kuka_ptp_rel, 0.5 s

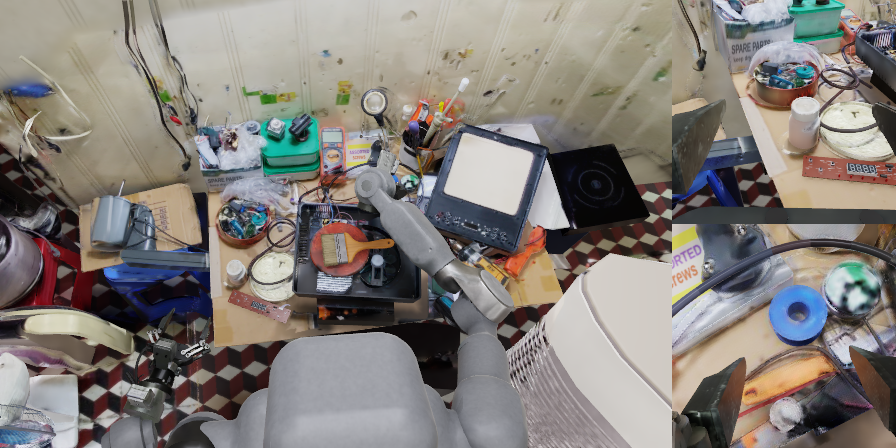R joints -10 73 -20 63 97 -30 70, 709 -171 95, 50 -20 -84, -37 -93 0, 67. L joints 119 -74 -64 -124 -28 -6 33, 307 336 211, 93 -26 -25, -28 -96 -4, 88. Camera 5 19 1322, 43 -3 -90, -5 -100 1

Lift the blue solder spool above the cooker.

R: PTP_REL {A1 2.08, A2 -0.74, A3 -3.60, A4 -1.36, A5 3.34, A6 1.25, A7 -0.88}
R: GRIP(65.7)
